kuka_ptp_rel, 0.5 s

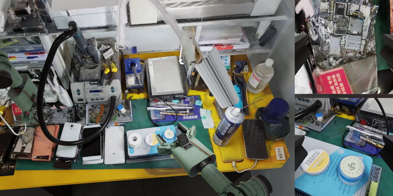R joints 91 -92 -103 -119 16 51 -7, 393 -82 112, 72 54 -43, 60 -80 0, 75. L joints 38 43 -29 -101 -71 85 32, 449 430 40, 0 -1 -100, -100 6 0, 73. Camera 12 -50 941, 52 6 -85, 11 -99 0

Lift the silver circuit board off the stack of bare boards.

L: PTP_REL {A1 0.45, A2 -0.04, A3 0.19, A4 0.44, A5 0.32, A6 -0.66, A7 0.76}
L: GRIP(74.7)
